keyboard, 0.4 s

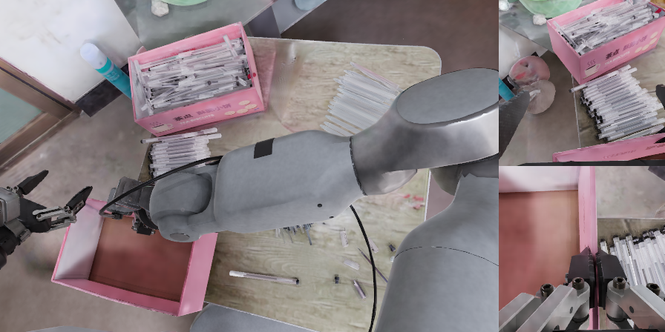R -420 722 134, -64 76 14, 21 0 98, 6. L -503 608 178, 27 58 77, 94 1 -34, 100. Camera 863, -24 93 27, 97 25 0

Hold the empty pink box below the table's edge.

R> w1 x6
